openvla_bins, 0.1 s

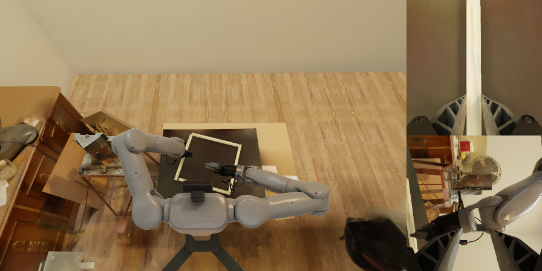R 20 160 1161, -97 -22 12, 0 -48 -88, 32. L -126 132 1398, 8 26 96, 96 22 -14, 16. Camera 1392, -1 -48 -88

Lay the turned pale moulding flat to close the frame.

128 128 128 128 128 128 107 128 128 130 128 128 128 0
